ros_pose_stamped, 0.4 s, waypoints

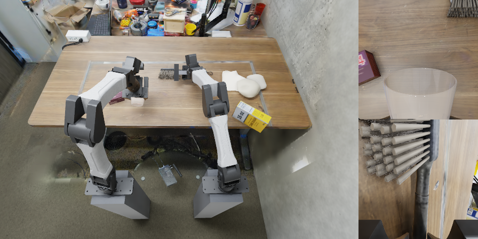R 660 -169 22, 73 2 -68, 68 -2 73, 27. L 399 152 102, 47 -1 -88, -3 -100 0, 67. Camera -185 -34 861, 52 -2 -85, -2 -100 1
right_pose: {position: {x: 0.6603, y: -0.1691, z: 0.0215}, orientation: {x: 0.652, y: 0.645, z: 0.291, w: 0.272}}
right_gripper: {position: 0.0273}
left_pose: {position: {x: 0.3986, y: 0.1519, z: 0.1017}, orientation: {x: 0.970, y: -0.014, z: 0.243, w: 0.004}}
left_gripper: {position: 0.0673}

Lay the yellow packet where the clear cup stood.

right_pose: {position: {x: 0.6455, y: -0.1707, z: 0.0569}, orientation: {x: 0.655, y: 0.640, z: 0.296, w: 0.273}}
right_gripper: {position: 0.0337}
left_pose: {position: {x: 0.3987, y: 0.1519, z: 0.1018}, orientation: {x: 0.970, y: -0.014, z: 0.243, w: 0.004}}
left_gripper: {position: 0.0269}
